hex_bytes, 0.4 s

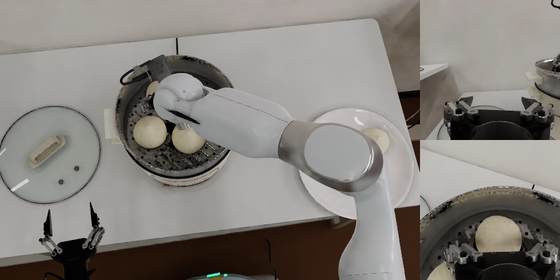R -121 1084 473, -21 89 40, 88 0 48, 90. L -315 1031 175, -22 15 96, 97 11 20, 90. Camera 1241, 0 95 31, 100 0 0

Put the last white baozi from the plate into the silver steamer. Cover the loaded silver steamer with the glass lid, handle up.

8ED8205D87FF7FD8000078048008017FE801805000
